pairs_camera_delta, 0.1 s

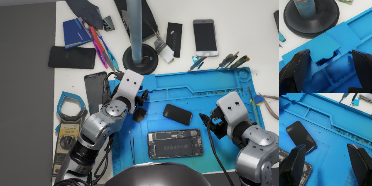R 191 45 630, -37 -38 85, 86 -49 16, 55. L -8 -17 704, 34 -45 83, 89 44 -13, 56. Camera 711, 0 -29 -96

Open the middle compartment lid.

R: position x=+1 y=+0 z=+0 rotation rx=+0.1 ry=+0.7 rz=+0.2 grip=+1 | L: position x=+9 y=+11 z=+2 rotation rx=+1.1 ry=+0.7 rz=+0.7 grip=-1
